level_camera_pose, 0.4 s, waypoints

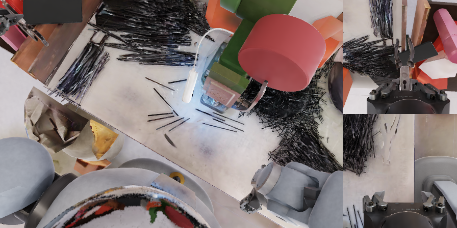R 207 817 -21, 0 100 1, -52 0 -85, 78. L -359 625 373, 31 73 61, -89 0 46, 23. Camera 920, 0 98 21, 100 0 0
R552704245500600501448500415078 L410656343531573561411500546023

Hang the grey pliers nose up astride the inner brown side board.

L410672344532572562411500546000
